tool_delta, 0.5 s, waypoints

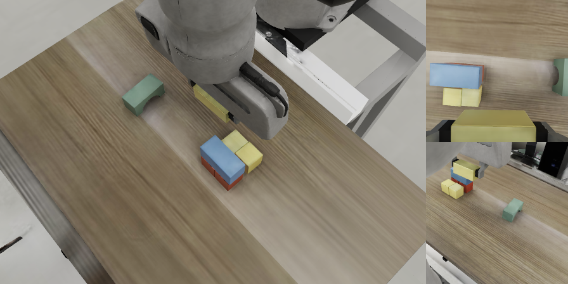R 2 454 291, 4 100 9, -72 -3 70, 60. Camera 558, 0 90 44, 100 1 0

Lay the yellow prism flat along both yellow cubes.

R501450527505511508495
